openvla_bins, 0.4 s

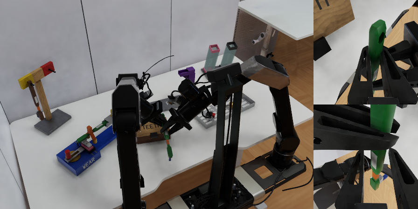R 34 100 1151, -73 65 20, 58 44 69, 32. L 27 70 1175, 70 50 51, 72 -51 -47, 15. Camera 922, -1 -76 -65

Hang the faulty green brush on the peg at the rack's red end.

133 123 127 128 128 128 89 128 128 128 128 128 128 13
